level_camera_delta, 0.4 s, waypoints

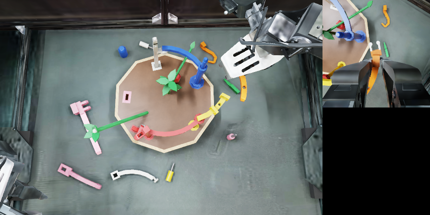R 161 503 210, -12 97 21, 88 0 48, 10. L -243 506 -80, 46 87 -19, 36 1 93, 24. Camera 718, -1 98 22, 100 1 0

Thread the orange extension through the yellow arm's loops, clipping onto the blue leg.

R484511521502503502490 L500500500501500500501
